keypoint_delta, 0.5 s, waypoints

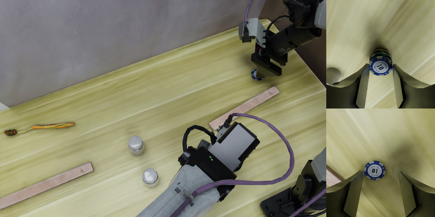R 282 666 460, -48 87 13, 20 -4 98, 60. L 91 656 123, 16 95 28, 85 1 -52, 39. Camera 702, 0 90 43, 100 0 0

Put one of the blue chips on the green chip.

R502520495501497493498504485 L502503500489500507511501494
